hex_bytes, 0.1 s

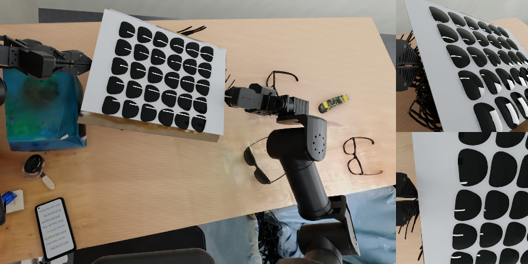R 245 747 392, -35 83 44, 12 -43 89, 4. L -179 696 429, 63 65 43, -18 66 -73, 3. Camera 900, 18 93 33, 98 -19 0

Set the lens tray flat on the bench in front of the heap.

7FE7E980E800800800F847F78008068028117FAFAF
